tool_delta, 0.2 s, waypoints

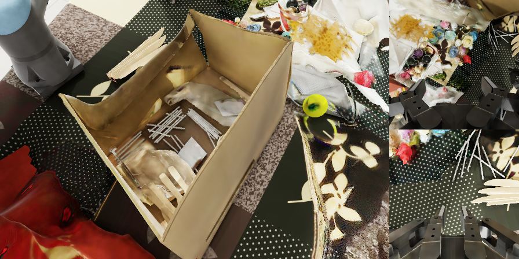R -53 485 658, 0 100 0, -70 0 -71, 23. L 173 285 658, 1 100 -3, -99 0 -12, 85. Camera 615, 0 89 45, 100 0 0

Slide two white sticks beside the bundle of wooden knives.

R493499559500499500499 L500500500
